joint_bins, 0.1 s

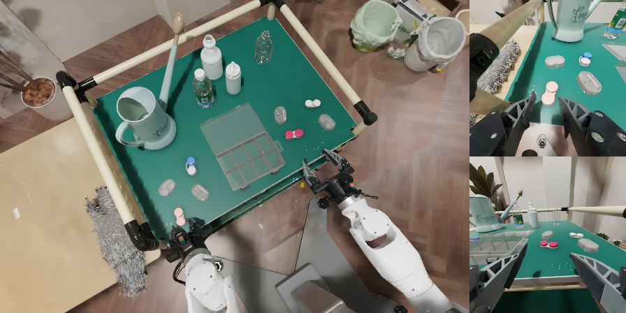R joints -107 -91 88 -101 2 3 -2, 493 -179 53, 98 1 -18, 0 -100 -7, 86. L joints 86 -55 -77 -103 -59 46 36, 510 295 44, 71 7 -70, 10 -99 0, 41. Camera 390 166 940, 25 -13 -96, -49 -87 -1

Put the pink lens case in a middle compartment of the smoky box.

134 132 128 114 128 173 131 227 126 128 131 133 130 125 125 121
